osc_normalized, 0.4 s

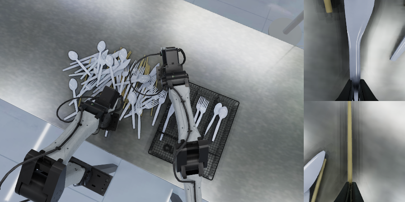R 518 112 24, 40 24 -89, 52 -85 1, 3. L 216 234 23, 1 0 -100, 24 -97 0, 9. Camera 166 18 1002, 21 10 -97, 43 -90 0

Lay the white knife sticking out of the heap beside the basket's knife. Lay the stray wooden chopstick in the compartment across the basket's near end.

[-0.129, 0.043, 0.333, 0.035, -0.053, 0.080, 1.00, 0.072, -0.115, 0.329, -0.008, -0.006, 0.003, 1.00]
